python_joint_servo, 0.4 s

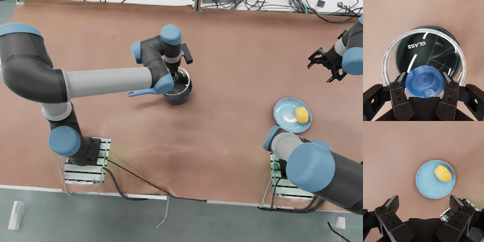R joints -203 -117 116 -88 -90 18, 324 -520 325, -2 0 -100, -66 -75 1, 85. L joints -243 -77 103 -116 -90 4, 369 100 176, 0 1 -100, -92 -39 0, 57. Camera -204 29 1124, 34 1 -94, 6 -100 0
right.servo_j([-3.549, -2.040, 2.025, -1.540, -1.576, 0.321])
right.gripper.move(0.085)
left.servo_j([-4.238, -1.338, 1.798, -2.024, -1.569, 0.076])
left.gripper.move(0.057)

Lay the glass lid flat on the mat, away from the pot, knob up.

left.servo_j([-4.100, -1.515, 1.807, -1.862, -1.569, 0.211])
left.gripper.move(0.017)
